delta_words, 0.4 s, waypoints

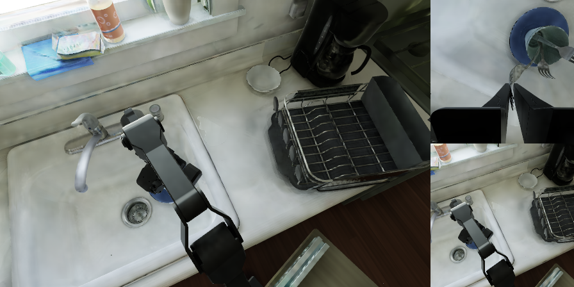R -111 647 258, 17 98 11, -80 7 59, 4. Camera 750, 0 88 47, 100 0 0

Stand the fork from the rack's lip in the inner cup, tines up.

R left 5 down 49 away 19 tipnear 5 ccw 6 tipright 1 close 4
